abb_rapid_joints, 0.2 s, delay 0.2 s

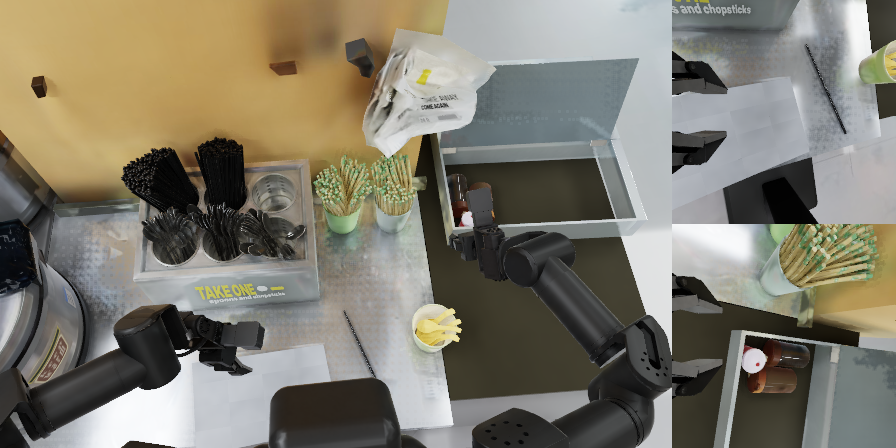R joints -45 -60 52 -94 -90 46 -30, 539 -336 156, 58 3 -82, 12 -99 4, 49. L joints -54 74 -78 -134 17 39 -50, 294 174 158, -7 -41 -91, -99 16 0, 41. Camera -28 -10 1388, 45 -2 -89, -7 -100 -1
T_ROB_R: MoveAbsJ [-45.0,-60.4,51.8,-94.2,-89.7,45.7,-30.2], vmax, fine, tool0;
T_ROB_R: g_MoveTo 49.0;
T_ROB_L: MoveAbsJ [-54.4,73.8,-78.3,-133.9,17.2,39.2,-50.4], vmax, fine, tool0;
T_ROB_L: g_MoveTo 40.6;

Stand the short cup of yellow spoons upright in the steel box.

T_ROB_R: MoveAbsJ [-22.9,-70.3,49.3,-122.5,-88.3,25.4,-46.8], vmax, fine, tool0;
T_ROB_R: g_MoveTo 36.6;
T_ROB_L: g_MoveTo 40.3;
